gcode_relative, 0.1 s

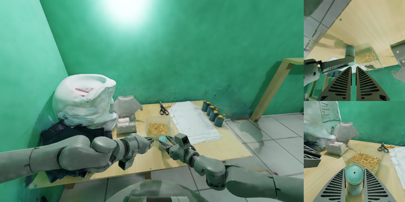R 531 -44 83, 78 47 -40, 52 -85 1, 54. L 478 27 140, 65 -46 -60, 58 82 0, 12. Base. Camera 37 27 678, 84 0 -54, 0 -100 0

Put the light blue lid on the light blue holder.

T1 G91 G1 X1.0 Y1.7 Z-0.6 A-1.0 B2.5 C0.2 S49.0
T2 G91 G1 X0.0 Y0.0 Z0.0 A0.0 B0.0 C0.0 S12.7
